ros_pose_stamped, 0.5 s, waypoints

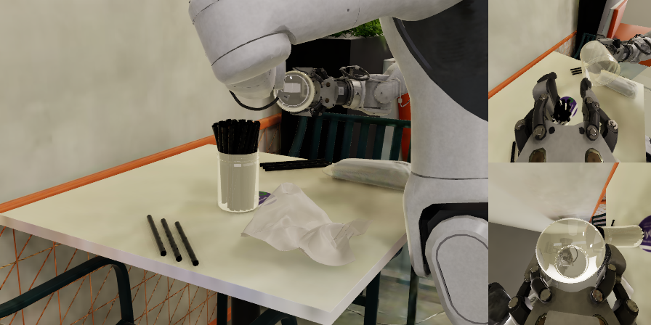R 419 -186 243, 64 76 8, -2 13 -99, 104. L 418 -15 291, 49 -85 -19, -86 -50 3, 41. Camera -227 1085 447, 51 -82 -26, -85 -53 0
right_pose: {position: {x: 0.4186, y: -0.1855, z: 0.2431}, orientation: {x: -0.625, y: 0.262, z: -0.217, w: 0.703}}
right_gripper: {position: 0.1041}
left_pose: {position: {x: 0.4180, y: -0.0153, z: 0.2914}, orientation: {x: 0.672, y: -0.377, z: 0.548, w: 0.327}}
left_gripper: {position: 0.0410}

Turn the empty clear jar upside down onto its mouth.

right_pose: {position: {x: 0.4161, y: -0.1895, z: 0.2306}, orientation: {x: -0.678, y: 0.175, z: -0.275, w: 0.658}}
right_gripper: {position: 0.0697}
left_pose: {position: {x: 0.4424, y: 0.0556, z: 0.2882}, orientation: {x: 0.745, y: -0.355, z: 0.499, w: 0.266}}
left_gripper: {position: 0.0594}
